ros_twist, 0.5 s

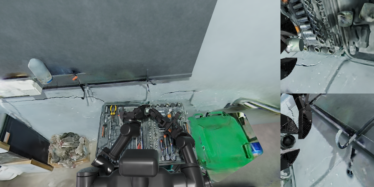R 542 -103 347, 73 68 5, 52 -51 -68, 31. L 539 -77 348, 52 -51 -68, 81 7 58, 47. Camera -85 -8 1469, 57 -1 -82, -4 -100 -1

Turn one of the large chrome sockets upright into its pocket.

right_twist: {linear: {x: 0.055, y: -0.048, z: -0.042}, angular: {x: -0.37, y: 0.17, z: -0.18}}
right_gripper: {position: 0.019}
left_twist: {linear: {x: -0.041, y: 0.070, z: 0.049}, angular: {x: 0.27, y: -0.13, z: -0.24}}
left_gripper: {position: 0.047}
